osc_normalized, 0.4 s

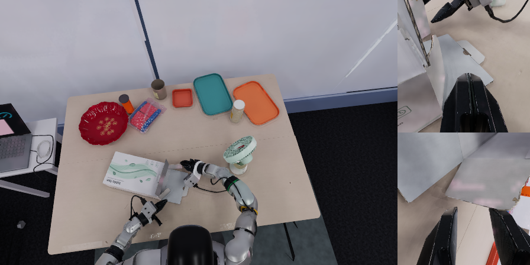R 371 40 48, 35 75 -56, 32 47 82, 30. L 210 122 58, 61 -72 -32, -76 -65 1, 0. Camera 73 -32 1076, 41 0 -91, -4 -100 -1

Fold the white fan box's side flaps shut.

[-0.156, 0.099, 0.042, 0.209, 0.163, -0.106, 1.00, -0.138, 0.238, 0.189, -0.061, -0.062, -0.092, 1.00]
